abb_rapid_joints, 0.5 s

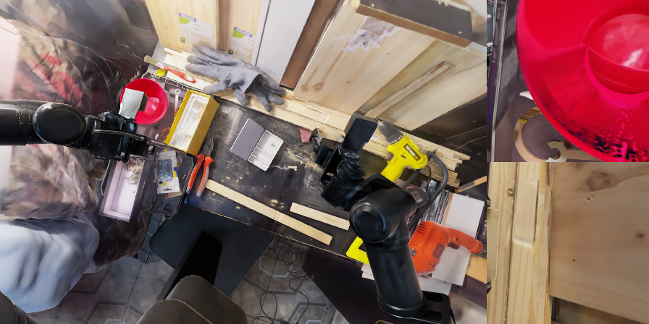R joints -41 -23 58 -91 -81 48 -48, 503 -8 83, 56 22 -80, 37 -93 0, 64. L joints -43 96 -96 -122 131 21 41, 148 395 29, -7 -3 -100, 41 -91 0, 20. Camera 291 137 718, 1 0 -100, 61 -79 1
T_ROB_R: MoveAbsJ [-40.7,-22.8,58.2,-90.7,-80.7,47.6,-48.4], vmax, fine, tool0;
T_ROB_R: g_MoveTo 64.1;
T_ROB_L: MoveAbsJ [-42.8,95.8,-96.3,-121.6,131.4,20.8,40.7], vmax, fine, tool0;
T_ROB_L: g_MoveTo 19.7;

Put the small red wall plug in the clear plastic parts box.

T_ROB_R: g_MoveTo 53.4;
T_ROB_L: MoveAbsJ [-41.5,95.6,-98.2,-123.1,127.4,15.1,39.6], vmax, fine, tool0;
T_ROB_L: g_MoveTo 18.5;
